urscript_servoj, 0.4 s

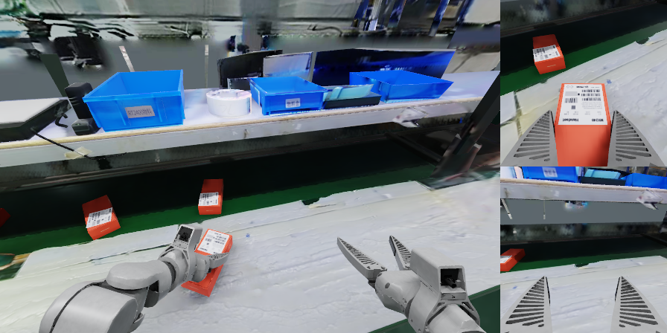R joints -127 3 9 -164 4 -18 7, 348 -263 218, 93 0 -36, 1 -100 3, 119. L joints 79 13 5 -152 -3 77 -9, 418 148 66, 66 -21 -72, -31 -95 0, 104. Base. Camera 53 27 657, 81 -1 -58, -1 -100 0
servoj([-2.2111, 0.0605, 0.1633, -2.8543, 0.0746, -0.3134, 0.1203]) # right
rq_move(2) # right
servoj([1.3871, 0.2258, 0.0822, -2.6582, -0.0508, 1.3413, -0.1496]) # left
rq_move(33) # left
set_base([0.000, 0.000, 0.0000])

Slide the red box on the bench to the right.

servoj([1.3452, 0.2247, 0.1142, -2.6496, -0.0518, 1.3642, -0.1493]) # left
rq_move(119) # left
set_base([0.000, 0.000, 0.0006])
